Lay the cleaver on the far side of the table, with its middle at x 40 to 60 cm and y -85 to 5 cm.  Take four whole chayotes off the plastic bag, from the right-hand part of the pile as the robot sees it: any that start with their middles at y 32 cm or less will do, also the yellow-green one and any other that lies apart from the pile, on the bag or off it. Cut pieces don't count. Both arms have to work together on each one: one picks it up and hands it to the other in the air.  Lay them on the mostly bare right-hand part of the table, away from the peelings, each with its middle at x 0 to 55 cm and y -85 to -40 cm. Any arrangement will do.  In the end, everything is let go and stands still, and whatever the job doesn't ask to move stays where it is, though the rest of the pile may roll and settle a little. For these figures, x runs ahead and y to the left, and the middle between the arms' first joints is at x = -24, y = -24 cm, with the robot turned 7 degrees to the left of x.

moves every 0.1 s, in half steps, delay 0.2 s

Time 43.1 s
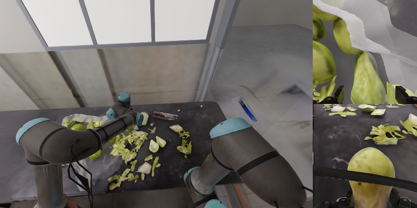C545 R596730345438577518528500596065 L430724419485599507530498595088

R500532500 L486510496528504462500
R500530500 L488516498525504468500
R500528500 L492518501521504473500
R500522500 L495524503513502482500
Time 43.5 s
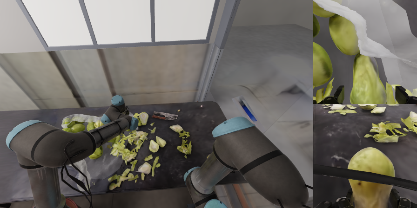C545 R596734345438577518528500596065 L429726419501598518530482594088

R500518500 L497528504508502489500
R500512500500500500523 L499530504505500495500
R500510500500500500523 L501534504
R500506500500500500523 L501530504
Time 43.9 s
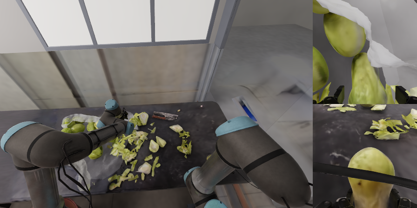C545 R596736345438577518528500596065 L428728420507597523530476592088

R500504500500500500523 L502526502
R500498500500500500520 L502518502
R500494500 L500512500
R500486500 L500508500498500500460
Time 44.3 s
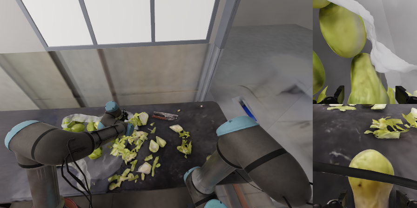C545 R596736345438577518528500596087 L428731420507597524529475592088

R500476500 L500506500498500500460
R502468500 L500504498498500500460
R502464502
R502460502 L500502500500500500460
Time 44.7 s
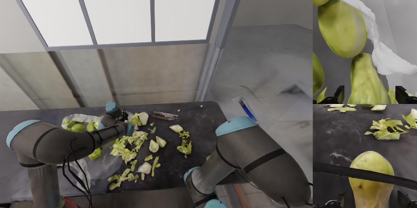C545 R596734344438576518528500596087 L428732420508597523529476592071

R502460502 L500502500500500500460
R502458500 L500498498500500500460
R502458500 L500494498500500500460
R502468500 L500494498
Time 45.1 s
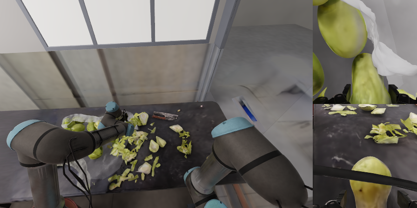C545 R596730345438576518528500596087 L428732420508597523529476592068

R502468500 L499488496
R502466500 L499480494
R502464500 L497472491
R502460500 L498466489
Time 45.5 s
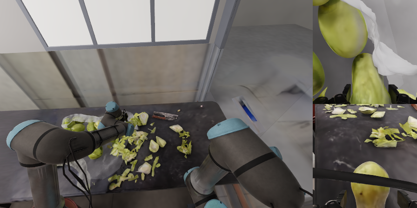C545 R596726345438576518528500596087 L428732420508597522529476593067

R502458500 L496462487502500500460
R502458500 L496462485502500500460
R502458500 L496462485502500500460
R502460500 L496462485
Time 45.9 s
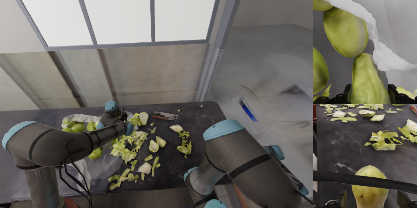C545 R596722345438576518528500596087 L428728419508597522529476593066

R502466500 L498468488
R502472500 L500472490
R502480500 L499480492
R502488500 L501486496
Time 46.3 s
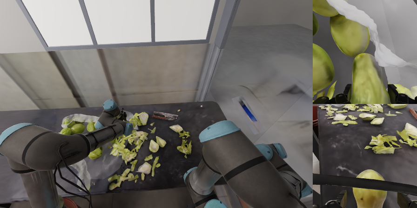C545 R596717345438576518528500596087 L427724417507597523529476593066

R502492500 L501490496
R502496500 L502492498
R502496500 L502494498
L502494500
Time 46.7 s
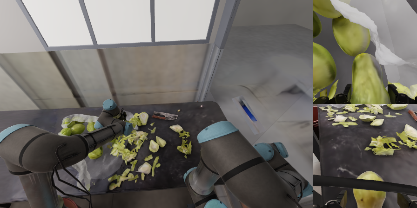C545 R596716345438577518528500596087 L427723416507597523529476593066

hold
hold
hold
hold
